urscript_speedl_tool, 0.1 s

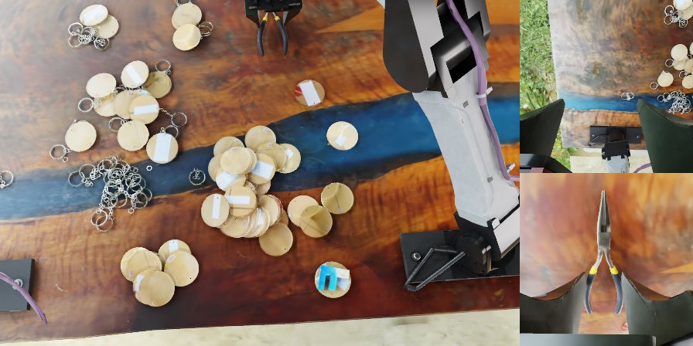R 22 684 532, 1 94 33, 100 -3 6, 41. L -502 403 349, -6 86 51, 100 2 8, 87. Camera 715, 0 94 34, 100 0 0

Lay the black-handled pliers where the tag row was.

speedl(in_tool([0.003, -0.001, -0.004, 0.01, 0.03, 0.00]), a=5) # right
rq_move(174) # right
speedl(in_tool([0.000, 0.000, 0.000, 0.00, 0.00, 0.00]), a=5) # left
rq_move(0) # left
